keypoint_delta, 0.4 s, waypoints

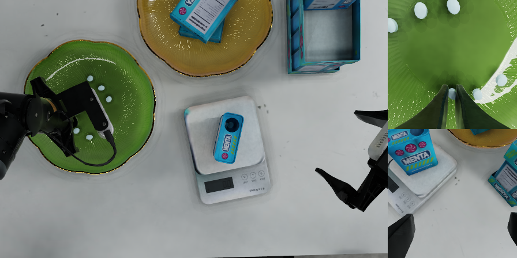R 213 647 -22, -54 77 34, 56 2 83, 99. L -252 788 23, 3 100 -1, 44 -2 -90, 6. Camera 805, -2 100 0, 100 2 0

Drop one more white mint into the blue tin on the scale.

R500500500498500496503500504 L593389484527497528527496518
